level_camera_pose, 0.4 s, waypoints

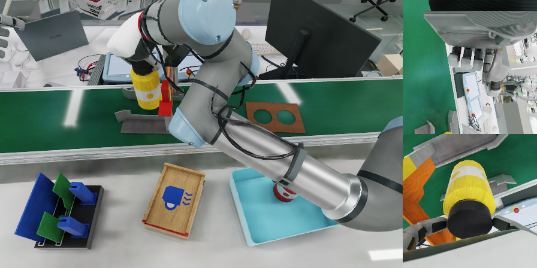R -146 439 528, 9 97 25, -94 0 35, 60, tips -28 80 213, -27 161 215, -33 93 138, -54 91 136, -77 93 132. L -391 323 503, 81 38 45, -58 49 65, 0, tips 4 121 187, 7 136 190, 21 107 130, 41 110 127, 63 116 119. Camera 825, 4 83 56, 100 -5 0
R463610382509597525406500535060t500500500i500500500m500500500r500500500l500500500 L402581376581538545442549565000t500500500i500500500m500500500r500500500l500500500

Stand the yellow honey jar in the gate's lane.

R463614382509597525406500535012 Lt500499500i500499500
